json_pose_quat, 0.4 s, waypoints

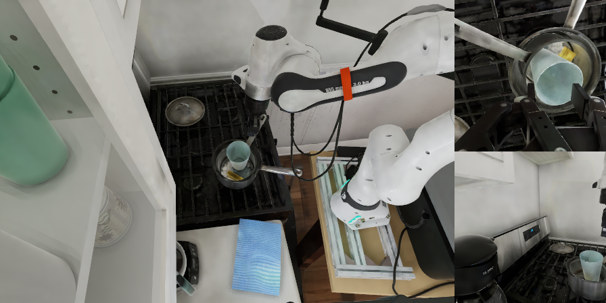R 410 -138 290, 6 1 -100, -1 100 1, 45. Camera 466 410 966, 3 -55 -83, -100 -5 0
{"arm": {"position": [0.410, -0.138, 0.290], "rotation": [0.029, -0.003, 1.000, 0.006], "gripper": 0.045}}

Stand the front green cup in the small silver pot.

{"arm": {"position": [0.405, -0.148, 0.288], "rotation": [0.011, -0.003, 1.000, -0.012]}}
